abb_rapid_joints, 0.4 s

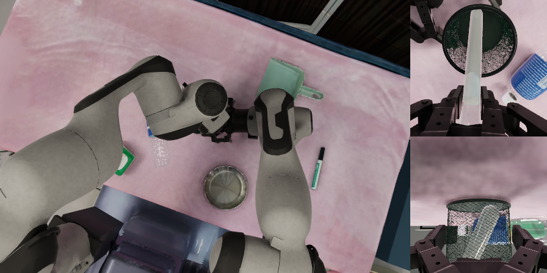R joints 8 53 5 -90 62 106 -7, 551 75 39, -37 83 -42, -91 -41 1, 77. L joints -5 18 -11 -121 29 136 26, 564 135 137, 9 26 -96, -95 30 0, 19. Camera 391 -17 1154, 10 6 -99, 49 -87 0
T_ROB_R: MoveAbsJ [7.6,53.4,5.3,-90.3,61.7,105.5,-7.0], vmax, fine, tool0;
T_ROB_R: g_MoveTo 76.9;
T_ROB_L: MoveAbsJ [-4.8,18.2,-11.3,-121.2,28.7,136.0,25.5], vmax, fine, tool0;
T_ROB_L: g_MoveTo 19.2;

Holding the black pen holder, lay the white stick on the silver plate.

T_ROB_R: MoveAbsJ [7.5,53.6,5.2,-90.2,61.5,105.4,-7.1], vmax, fine, tool0;
T_ROB_R: g_MoveTo 55.0;
T_ROB_L: MoveAbsJ [-3.9,15.3,-11.8,-120.8,26.6,133.2,28.4], vmax, fine, tool0;
T_ROB_L: g_MoveTo 0.4;
